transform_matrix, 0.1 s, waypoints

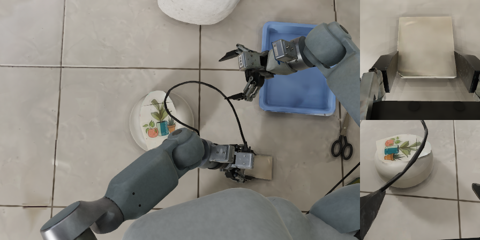R 402 -195 191, 13 73 -67, 99 -17 1, 101. L 175 -235 9, -26 -63 -73, -92 38 0, 62. Camera 96 12 1440, 19 -6 -98, -29 -96 0
right matrix: 0.109 0.985 0.133 0.402 0.657 -0.172 0.734 -0.195 0.746 0.007 -0.666 0.191; gripper: 0.101
left matrix: -0.280 -0.924 -0.262 0.175 -0.671 0.383 -0.634 -0.235 0.686 -0.002 -0.728 0.009; gripper: 0.062

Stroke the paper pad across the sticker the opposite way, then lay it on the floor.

right matrix: 0.109 0.985 0.134 0.402 0.658 -0.173 0.733 -0.196 0.745 0.009 -0.667 0.191
left matrix: -0.279 -0.923 -0.265 0.175 -0.666 0.385 -0.639 -0.235 0.691 -0.002 -0.722 0.029; gripper: 0.084
